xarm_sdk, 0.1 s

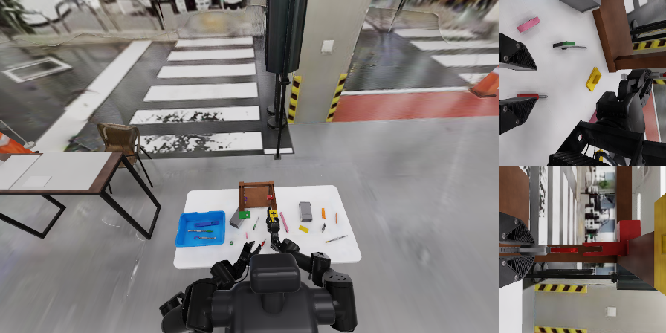R 595 -77 138, 100 1 -1, 1 -100 0, 13. L 377 35 73, 72 -43 -54, -51 -86 1, 32. Camera -84 47 1376, 65 1 -76, -2 -100 -3
right.set_servo_cartesian([595.3, -76.8, 138.4, 148.4, -89.6, 32.0])
right.set_gripper_position(105)
left.set_servo_cartesian([376.7, 35.0, 72.8, 178.7, -57.4, -29.4])
left.set_gripper_position(260)

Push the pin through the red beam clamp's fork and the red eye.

right.set_servo_cartesian([595.2, -75.6, 141.1, 244.0, -89.9, -63.5])
right.set_gripper_position(0)
left.set_servo_cartesian([378.3, 22.8, 65.8, 178.7, -58.5, -30.4])
left.set_gripper_position(257)
